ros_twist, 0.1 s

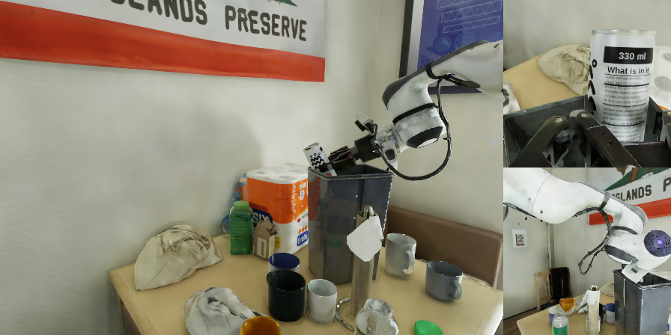R 810 -137 365, 71 57 -41, 66 -74 11, 52. Camera 260 569 538, 77 -60 -20, -61 -79 0

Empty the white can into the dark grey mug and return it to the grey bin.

twist: {linear: {x: -0.001, y: -0.001, z: 0.021}, angular: {x: 0.00, y: 0.00, z: 0.00}}
gripper: {position: 0.052}
